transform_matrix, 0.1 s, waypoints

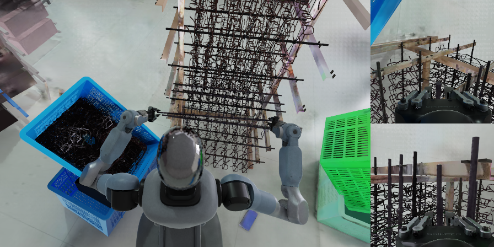R 507 -560 691, 74 -9 -67, -67 5 -74, 23. L 564 139 692, 65 -39 -65, 69 -6 72, 22. Camera -199 -2 1676, 57 -2 -82, 0 -100 2
right matrix: -0.103 -0.669 0.736 0.507 -0.994 0.053 -0.091 -0.560 0.022 -0.741 -0.671 0.691; gripper: 0.023
left matrix: 0.326 0.687 0.650 0.564 0.917 -0.062 -0.394 0.139 -0.230 0.724 -0.650 0.692; gripper: 0.022

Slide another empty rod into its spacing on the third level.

right matrix: -0.105 -0.665 0.739 0.508 -0.994 0.055 -0.091 -0.561 0.020 -0.745 -0.667 0.692; gripper: 0.020
left matrix: 0.333 0.686 0.647 0.564 0.915 -0.069 -0.398 0.139 -0.228 0.724 -0.651 0.693; gripper: 0.020
